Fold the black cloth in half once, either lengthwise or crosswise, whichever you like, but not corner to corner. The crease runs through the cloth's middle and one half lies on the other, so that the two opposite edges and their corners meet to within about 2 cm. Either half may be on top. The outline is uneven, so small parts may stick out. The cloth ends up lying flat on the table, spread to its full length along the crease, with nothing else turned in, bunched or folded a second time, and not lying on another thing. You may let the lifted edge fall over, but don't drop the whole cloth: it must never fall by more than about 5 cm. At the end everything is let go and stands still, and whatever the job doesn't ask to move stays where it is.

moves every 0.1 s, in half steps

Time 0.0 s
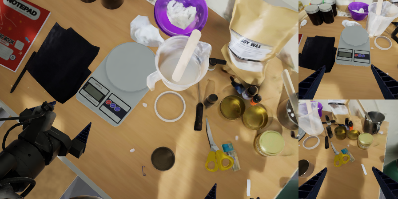C578 R555729243522560577596503471104e521663131 L455727290543557569586497449104e396666187

L500500520496492500494
L498502540494482501494
L500498564493474499485
L501504572490470498488e558570549
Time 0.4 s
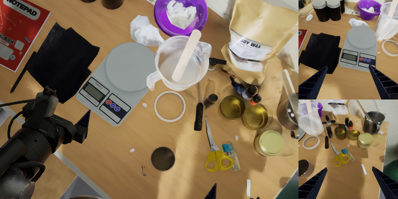C578 R555729243522560577596503471104e521663131 L454729299533562571592495462091e405674190

L503500556495478498493e526550550
L504506553494480501488
L501514563489474500488
L503506556492478497493e530542563
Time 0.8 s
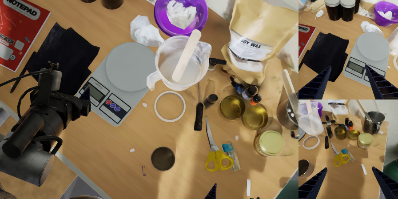C578 R555729243522560577596503471104e521663131 L454730310521566572597493478077e415685201

L502510554493478499488e516536572
L498520564490474502489
L505514552493480499493
L503516551493478499488e521522572
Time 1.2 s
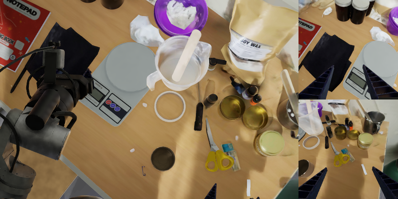C578 R555729243522560577596503471104e521663131 L454734321509571570600492495064e421691215

L498524560489472500488e524520590
L503516551492480501493
L500520550491478500488
L499528557488470499489e528502588
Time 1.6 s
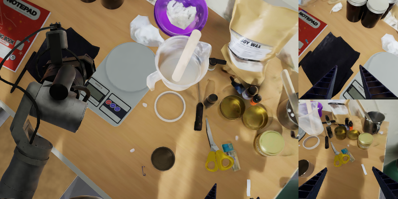C578 R555729243522560577596503471104e521663131 L453738332497576565599492515049e427694230

L502518545493480499493e504500575
L500520544492480501488
L499534548487470501489
L503520536491480500493e512488567
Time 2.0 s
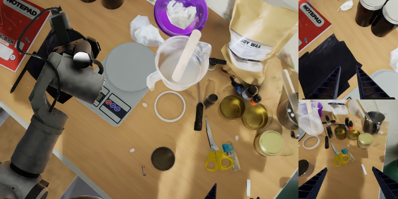C578 R555729243522560577596503471104e521663131 L453743341486580559594493532035e432693245

L503522527491482500500e499484566
L496526535490478502500
L503522531492480501500
L499520522494480501500
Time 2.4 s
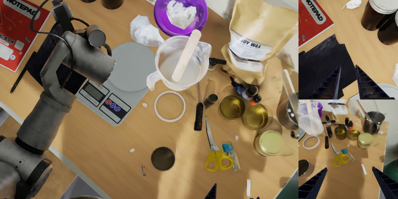C578 R555729243522560577596503471104e521663131 L452748347477583551589496546035e434689257

L502522514491482500500e504476553
L502518514494484501500e496474554
L494510516495488504500
L502510510494492501500
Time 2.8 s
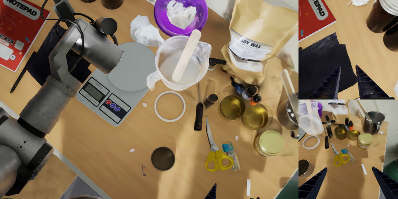C578 R555729243522560577596503471104e521663131 L453751350472585545583498556035e436685266

L501510508496492500500
L499510507497490499500e498482529
L500510504496490500500e497480532
L495508509497492503500
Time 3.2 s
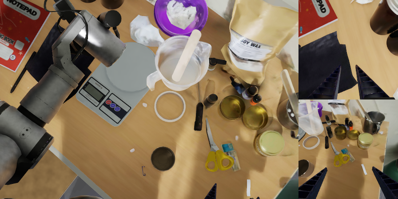C578 R555729243522560577596503471104e521663131 L453753351470586540579499561035e437682271

L500506504498494501500
hold
hold
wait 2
L501504502
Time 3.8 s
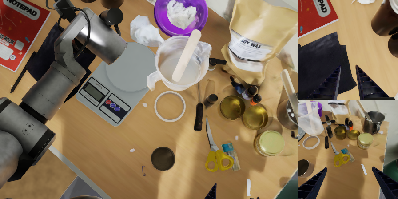C578 R555729243522560577596503471104e521663131 L452754352469586539578500563035e438680272

L501510502
L499512503
L498512501
L498510501e490492513
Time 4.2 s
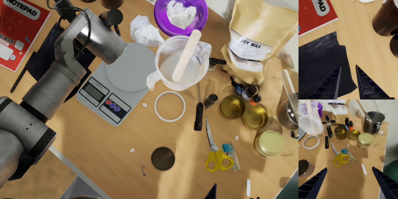C578 R555729243522560577596503471104e521663131 L452756352469587539578499563035e438680273

L500510500e490492513
L495508504
L500512500
L500508500
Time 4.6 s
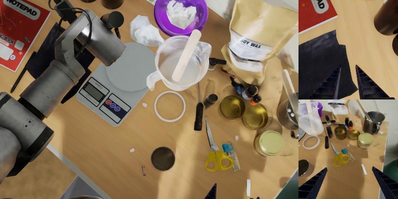C578 R555729243522560577596503471104e521663131 L452758352469587539578500563035e437679274

L500506500
L503508501
L502512499
L502512499e496492511
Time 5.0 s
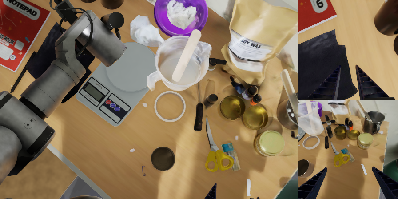C578 R555729243522560577596503471104e521663131 L452759353469586539578499563035e438678275

L501514497e494492511
L500500500500500500500
L500500500
hold
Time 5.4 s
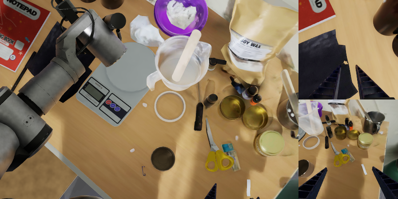C578 R555729243522560577596503471104e521663131 L452759353469586540578499563035e437677276

hold
L499502498500502500477
L499504498500502500477
L499504498500500500474
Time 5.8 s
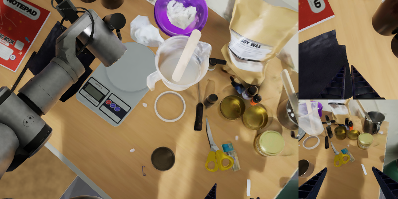C578 R555729243522560577596503471104e521663131 L453760353469586540578499563013e437677276

L497504497499500503485
L499502498501500502490
L502500499500500500490
L502500499500500500490
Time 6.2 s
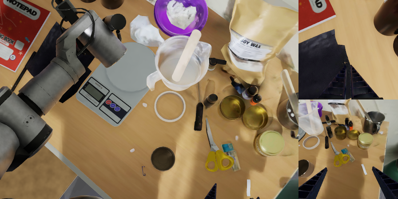C578 R555729243522560577596503471104e521663131 L452760353468586540578499563011e437678276

hold
L503480503509498500490
L502462505521498502490
L510446518530494500490
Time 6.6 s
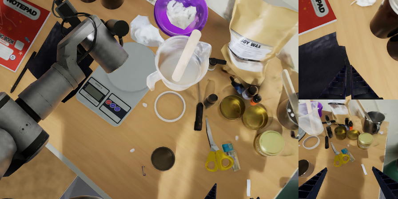C578 R555729243522560577596503471104e521663131 L453755354467582547576494564011e435680274

L512440527534490498490
L516438530534490494490
L516444526533490490490
L501452497532492488490e458518475
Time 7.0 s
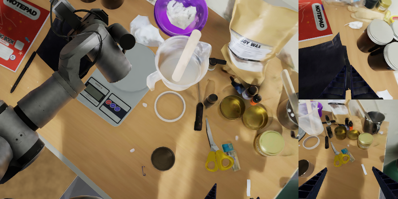C578 R555729243522560577596503471104e521663131 L455743359466570563570474567011e431683269

L490458472534494487490e437526456
L474472450530496489490
L475480439527498488490
L480490459516500493490
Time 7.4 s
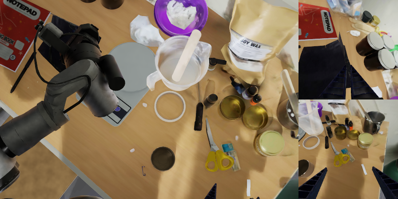C578 R555729243522560577596503471104e521663131 L451738349469559575565455562010e419688257

L481500458516500493490
L474500450526498489490
L481512456515500494490
L481516462513500494490
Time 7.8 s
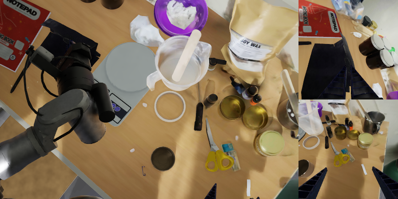C578 R555729243522560577596503471104e521663131 L447739341472550582561443555010e412690247

L480514461518498492490
L480522461511500495490
L486520473507500497490
L486520478507498497490
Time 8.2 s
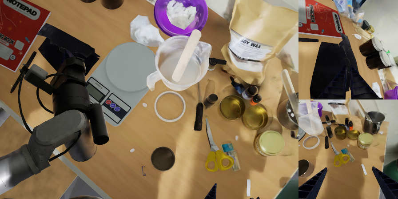C578 R555729243522560577596503471104e521663131 L444742334473544586557436551010e408690240

L488522477507498495490
L492518482505498496490
L495510489
L499510492502498499490
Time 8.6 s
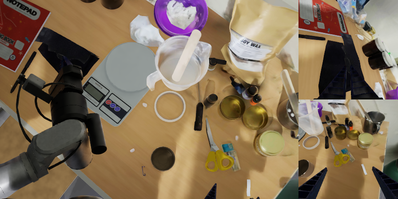C578 R555729243522560577596503471104e521663131 L442745332473542587555433550010e407691237

L499512492
L496514491
L496512491501500497490
L495514489
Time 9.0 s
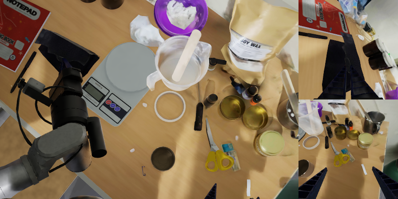C578 R555729243522560577596503471104e521663131 L441747330472541587553431549010e408691236

L495514489500498500490
L498508495
L501504497
Le495498509
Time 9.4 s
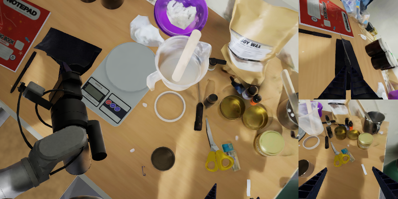C578 R555729243522560577596503471104e521663131 L441749328472541587553431550010e408691236

Le495498509
L500498504
hold
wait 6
L498500496500500500519
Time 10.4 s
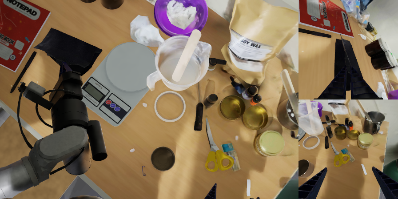C578 R555729243522560577596503471104e521663131 L441748329472541587553431550011e408691236

L498502495500500500519
L494500487500500500521
L491500480500500500508
L485492465
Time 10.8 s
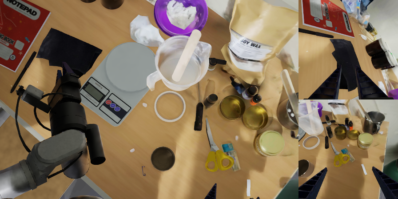C578 R555729243522560577596503471104e521663131 L440748326472541587553431549032e406690234

L478484455
L477466449
L477452449
L484438459
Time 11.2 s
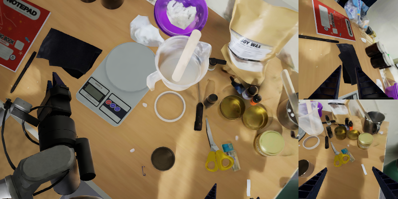C578 R555729243522560577596503471104e521663131 L435740317472541587553431550032e399687228

L487432471
L496458486
L499488494
hold
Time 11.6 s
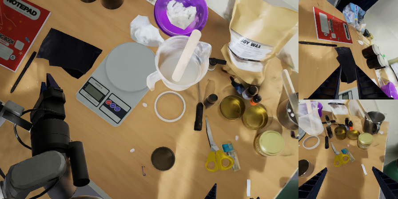C578 R555729243522560577596503471104e521663131 L434733314472540587553431549032e395685225

hold
hold
hold
hold
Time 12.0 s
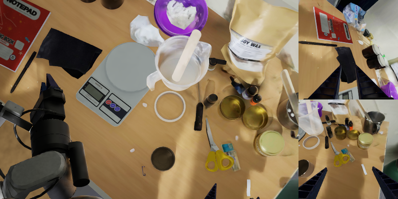C578 R555729243522560577596503471104e521663131 L434733314472541587553431549032e395685225

hold
hold
hold
hold
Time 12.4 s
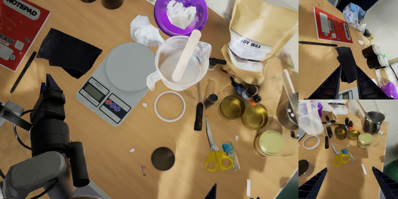C578 R555729243522560577596503471104e521663131 L434733314472541587553431549032e395685225

hold
hold
hold
hold
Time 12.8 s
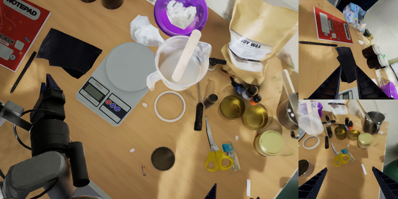C578 R555729243522560577596503471104e521663131 L434733314472541587553431550032e395685225

done
